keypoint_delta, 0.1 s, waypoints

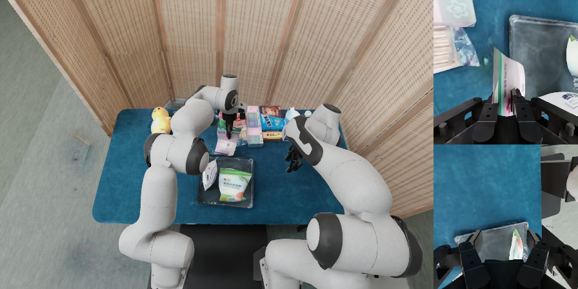R 335 944 452, -24 94 -22, -16 -26 -95, 61. L 79 1048 672, 4 93 -38, -11 -37 -92, 10. Camera 1193, 1 86 51, 100 -1 0

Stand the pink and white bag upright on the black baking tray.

R501500500500500500500500500 L524500481500506513498498495
